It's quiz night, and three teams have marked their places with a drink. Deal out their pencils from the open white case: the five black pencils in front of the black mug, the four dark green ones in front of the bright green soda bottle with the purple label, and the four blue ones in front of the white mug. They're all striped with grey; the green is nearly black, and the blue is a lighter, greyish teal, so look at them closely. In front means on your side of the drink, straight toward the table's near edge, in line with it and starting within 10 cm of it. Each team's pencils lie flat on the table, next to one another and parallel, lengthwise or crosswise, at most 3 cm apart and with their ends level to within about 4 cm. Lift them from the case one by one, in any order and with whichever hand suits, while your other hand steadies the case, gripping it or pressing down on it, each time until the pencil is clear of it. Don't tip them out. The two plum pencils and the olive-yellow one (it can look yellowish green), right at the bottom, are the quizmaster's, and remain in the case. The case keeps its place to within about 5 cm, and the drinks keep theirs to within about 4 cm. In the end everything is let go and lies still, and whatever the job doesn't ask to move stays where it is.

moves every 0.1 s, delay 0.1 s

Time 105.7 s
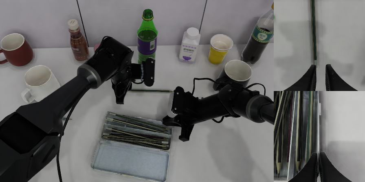C558 R519673337435575512519501598002 L488665362503597526494526404011

L494497458496509509500
L495497469497507507500
L496498473498506506500
L496499476498505505500
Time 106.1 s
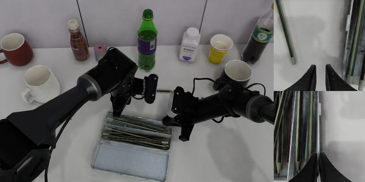C558 R519673337435575512519501598002 L487664350497597522484522404011

L496500477497505505500
L497500480498504504500
L497500483498503503500
L497502486498502502500
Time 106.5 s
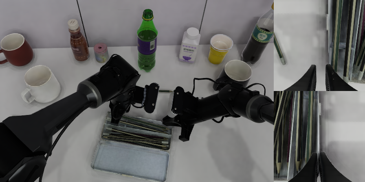C558 R519673337435575512519501598002 L486664344493598521478519404011

L498504490499502502500
L499506492
L499506492499502502500
L500505493
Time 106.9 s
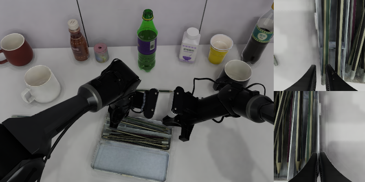C558 R519673337435575512519501598002 L485666341491598519477517404011

L500503494
L501502495
L501501496
L501500496
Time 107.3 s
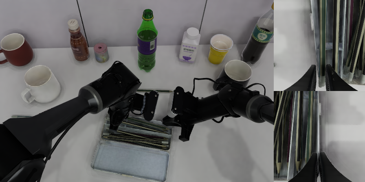C558 R519673337435575512519501598002 L485667340490598519476516404011

L501500496
L500500496
L500499497
hold
hold
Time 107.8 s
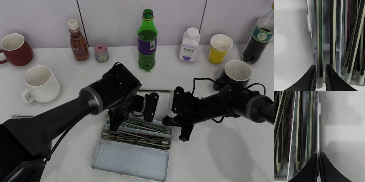C558 R519673337435575512519501598002 L485667340490598519475516404011

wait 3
L500503501
L500506502
L499508503
L499509502
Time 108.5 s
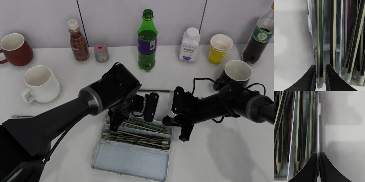C558 R519673337435575512519501598002 L485667340491598519475516405011

L499510502
L498510502
L498510502
L497509502
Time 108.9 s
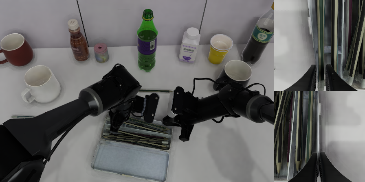C558 R519673337435575512519501598002 L485668340492598520475517405011

L497507501
L497506501
L497506501
L497506502
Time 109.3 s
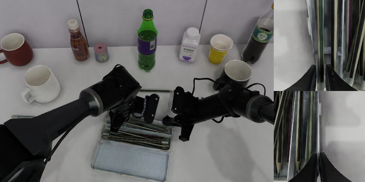C558 R519673337435575512519501598002 L485669340492598520474517405011

L498505501
L498503501
hold
hold
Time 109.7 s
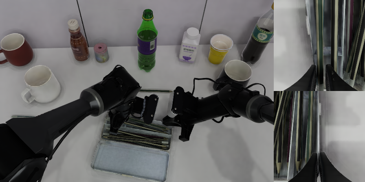C558 R519673337435575512519501598002 L485670340491598519475516405011

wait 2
L500499500
L500498500
L500498500500500500495
L500498500499500500495
L500498500499500500495
L501498500500500500495
L501498501500500500495
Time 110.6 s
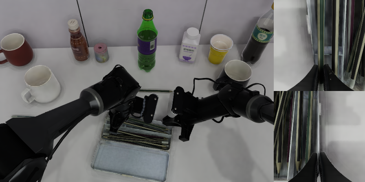C558 R519673337435575512519501598002 L484670340491598519475516405006

L501499501500500500506
hold
L500498498
L500497497
L498495496
